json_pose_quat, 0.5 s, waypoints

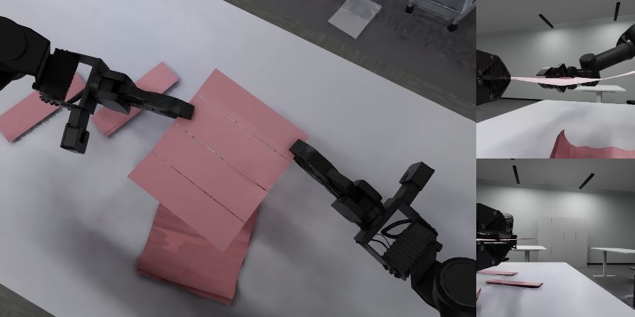R 425 -91 165, 27 96 -1, 0 -1 -100, 12. L 394 116 169, 21 -98 0, 0 0 -100, 1. Camera 270 -54 748, 15 8 -98, 47 -88 0
{"right": {"position": [0.425, -0.091, 0.165], "rotation": [0.698, -0.703, 0.098, -0.096], "gripper": 0.012}, "left": {"position": [0.394, 0.116, 0.169], "rotation": [0.074, -0.075, 0.705, -0.702], "gripper": 0.001}}

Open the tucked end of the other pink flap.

{"right": {"position": [0.425, -0.109, 0.162], "rotation": [0.687, -0.713, 0.100, -0.098], "gripper": 0.000}, "left": {"position": [0.393, 0.116, 0.169], "gripper": 0.000}}
